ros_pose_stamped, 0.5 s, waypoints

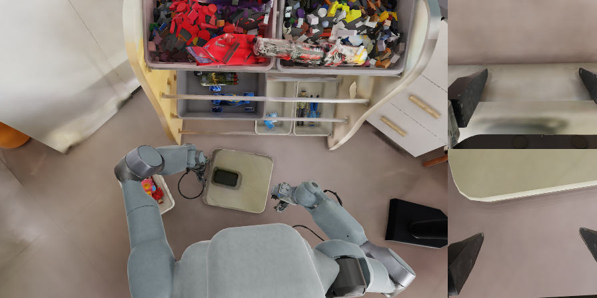R 248 -220 90, 9 22 -97, 92 -40 -1, 93. L 417 106 22, -6 -22 -97, 96 -28 0, 87. Camera 102 48 1452, 29 -3 -96, -9 -100 0
right_pose: {position: {x: 0.2476, y: -0.2203, z: 0.0898}, orientation: {x: -0.831, y: -0.544, z: -0.097, w: 0.067}}
right_gripper: {position: 0.0927}
left_pose: {position: {x: 0.4168, y: 0.1056, z: 0.0223}, orientation: {x: 0.794, y: 0.598, z: -0.089, w: 0.068}}
left_gripper: {position: 0.0866}

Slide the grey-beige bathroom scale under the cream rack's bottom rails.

right_pose: {position: {x: 0.2465, y: -0.2336, z: 0.0899}, orientation: {x: -0.841, y: -0.528, z: -0.100, w: 0.061}}
right_gripper: {position: 0.0922}
left_pose: {position: {x: 0.4368, y: 0.0719, z: 0.0346}, orientation: {x: 0.812, y: 0.572, z: -0.091, w: 0.069}}
left_gripper: {position: 0.0872}
